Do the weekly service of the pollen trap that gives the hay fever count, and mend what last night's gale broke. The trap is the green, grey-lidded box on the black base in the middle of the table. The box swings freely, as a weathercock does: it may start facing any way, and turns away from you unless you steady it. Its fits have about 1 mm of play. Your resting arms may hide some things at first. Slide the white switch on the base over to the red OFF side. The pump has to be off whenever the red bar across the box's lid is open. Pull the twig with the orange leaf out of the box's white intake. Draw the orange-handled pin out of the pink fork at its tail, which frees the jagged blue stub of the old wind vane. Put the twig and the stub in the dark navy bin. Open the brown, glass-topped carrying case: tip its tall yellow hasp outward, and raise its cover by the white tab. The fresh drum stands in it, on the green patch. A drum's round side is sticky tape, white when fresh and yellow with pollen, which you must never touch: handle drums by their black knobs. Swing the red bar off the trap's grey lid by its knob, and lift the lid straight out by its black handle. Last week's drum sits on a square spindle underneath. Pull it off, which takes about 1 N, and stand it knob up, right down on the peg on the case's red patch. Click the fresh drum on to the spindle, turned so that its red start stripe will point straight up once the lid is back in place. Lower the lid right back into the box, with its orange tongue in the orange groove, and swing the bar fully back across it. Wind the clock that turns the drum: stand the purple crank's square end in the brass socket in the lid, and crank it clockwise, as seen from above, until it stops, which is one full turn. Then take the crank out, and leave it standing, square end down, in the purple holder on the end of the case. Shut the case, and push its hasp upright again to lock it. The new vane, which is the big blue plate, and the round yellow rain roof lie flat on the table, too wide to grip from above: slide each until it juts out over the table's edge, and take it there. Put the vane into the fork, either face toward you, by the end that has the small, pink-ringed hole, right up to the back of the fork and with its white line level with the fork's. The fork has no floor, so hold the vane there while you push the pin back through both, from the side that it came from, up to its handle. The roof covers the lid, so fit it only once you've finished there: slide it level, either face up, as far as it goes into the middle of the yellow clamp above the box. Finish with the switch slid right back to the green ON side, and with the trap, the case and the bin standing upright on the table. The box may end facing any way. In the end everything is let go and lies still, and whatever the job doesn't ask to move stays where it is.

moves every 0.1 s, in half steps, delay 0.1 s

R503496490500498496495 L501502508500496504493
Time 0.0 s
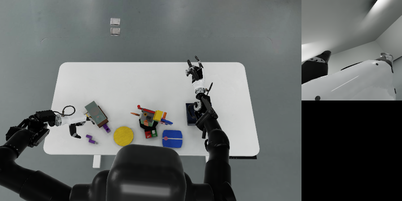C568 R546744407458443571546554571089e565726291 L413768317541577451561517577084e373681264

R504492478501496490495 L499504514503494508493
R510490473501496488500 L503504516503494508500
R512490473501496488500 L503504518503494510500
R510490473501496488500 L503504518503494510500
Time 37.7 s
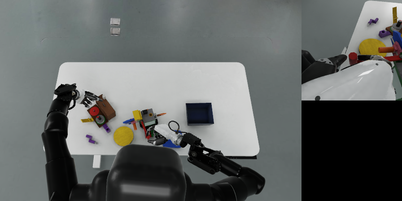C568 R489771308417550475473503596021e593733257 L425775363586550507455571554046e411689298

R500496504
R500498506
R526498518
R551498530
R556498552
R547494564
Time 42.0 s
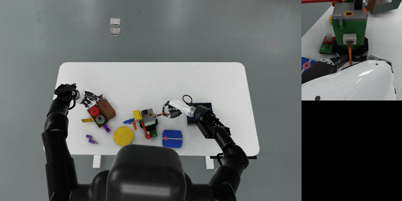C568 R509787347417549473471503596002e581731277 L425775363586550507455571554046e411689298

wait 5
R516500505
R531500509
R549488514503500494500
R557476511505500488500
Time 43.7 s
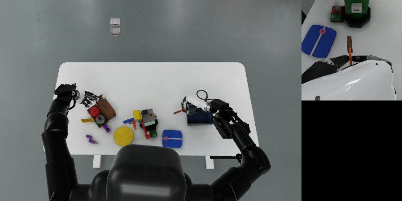C568 R536779350438576480473503596002e596718273 L425775363586550507455571554046e411689298

R552506502506502475500
R552506500506502477500
R564508501508500471500
R550506502506500477500e514474495
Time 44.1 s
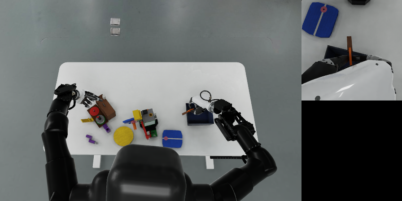C568 R548781350454587484474504597002e599713271 L425775363586550507455571554046e411689298

R550502500506500477500e513474493
R562498503510502471500
R552498502508502477500
R526514498503500488500
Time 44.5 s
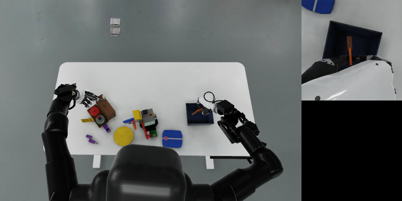C568 R560781351471595490476503597002e601709269 L425775363586550507455571554046e411689298

R518530499501500492500
R510538497
R504536498
R500532496
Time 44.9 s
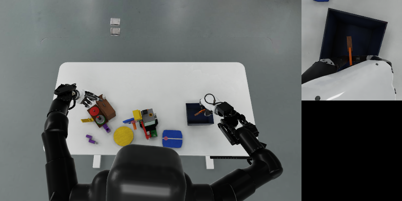C568 R563786351476597492476502597002e601710269 L425775363586550507455571554046e411689298

R498520496
R498516498
R500516500
R500518498
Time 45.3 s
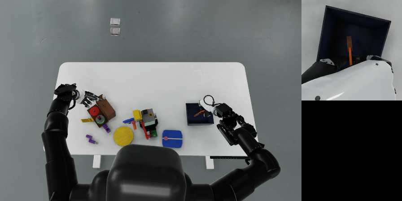C568 R563790351475597491476502597002e600712269 L425775363586550507455571554046e411689298

R500518496
R500518496
R500518496
R500512498
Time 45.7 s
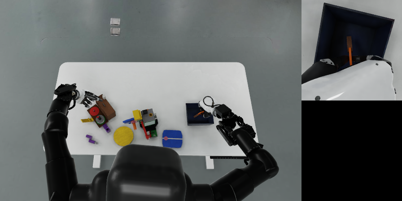C568 R563793351475597491476503597002e600713269 L425775363586550507455571554046e411689298

R500508498
R500504498
hold
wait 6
R500500500500500500527
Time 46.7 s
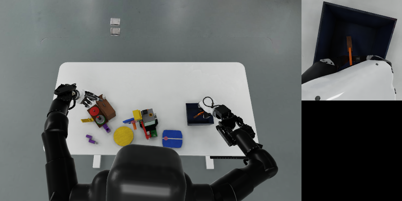C568 R563794350476597491476503597002e599714270 L425775363586550507455571554046e411689298

R500500500500500500527
R500500500500500500515
hold
hold
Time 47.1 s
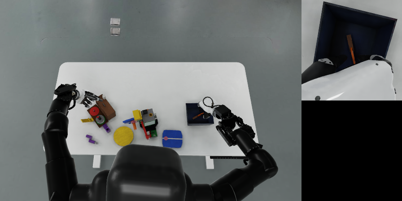C568 R563794350475597491476503597020e600714270 L425775363586550507455571554046e411689298

hold
hold
R498462500
R496422500498500502500
R464412507499500514500
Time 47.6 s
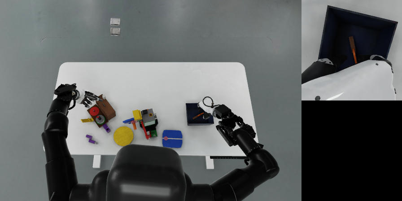C568 R562790349475596489475504597020e600712269 L425775363586550507455571554046e411689298

R432428504498500522500
R424452498496500522500
R430464500496500520500
R432470500496500518500
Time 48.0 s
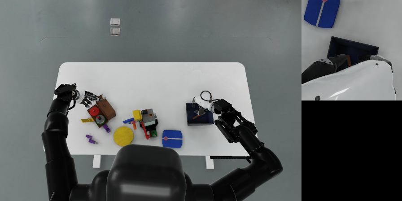C568 R550777349461591487475504597020e601710270 L425775363586550507455571554046e411689298

R454478502499498512500
R452480500497498514500
R440478499496500518500
R430476500496500520500
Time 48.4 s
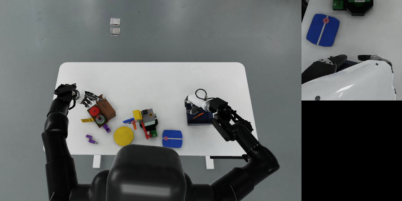C568 R538773349451586484475504597021e599712272 L425775363586550507455571554046e411689298

R452484498497500514500
R450486498497500514500
R438486499496500520500
R425486496496498522500e481512518
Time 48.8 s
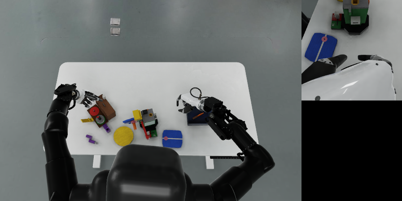C568 R527769348441579481474504597021e596714274 L425775363586550507455571554046e411689298

R452492498497500514500e487506513
R454496500497500512500
R438496499494500519500
R425496496494500523500
